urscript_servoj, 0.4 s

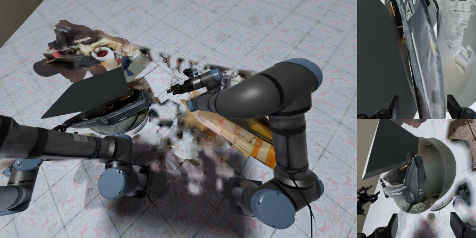R joints -57 -140 -98 7 146 25, 542 165 324, -16 89 -42, 40 -33 -85, 75. L joints 15 -112 -125 -66 36 217, 241 750 304, 87 -9 -49, -49 2 -87, 70. Camera 84 5 1017, 37 11 -92, 12 -99 -7
servoj([-0.9926, -2.4357, -1.7057, 0.1230, 2.5557, 0.4365]) # right
rq_move(37) # right
servoj([0.2669, -1.9605, -2.1832, -1.1449, 0.6233, 3.7796]) # left
rq_move(50) # left

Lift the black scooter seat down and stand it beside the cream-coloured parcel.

servoj([-0.9654, -2.4865, -1.6096, 0.0767, 2.5579, 0.4351]) # right
rq_move(38) # right
servoj([0.2723, -2.0148, -2.1297, -1.1544, 0.5980, 3.7894]) # left
rq_move(51) # left
